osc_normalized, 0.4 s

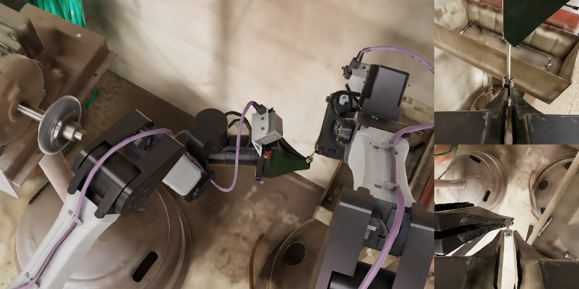R 389 -235 1056, 55 21 -81, -1 -97 -25, 11. L 382 -211 984, 7 -100 0, -99 -7 11, 3. Camera -60 -99 1907, 45 5 -89, 11 -99 0

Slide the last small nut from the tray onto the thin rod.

[0.032, 0.003, 0.003, 0.022, -0.016, -0.049, 1.00, 0.000, 0.000, 0.000, 0.000, 0.000, 0.000, 1.00]
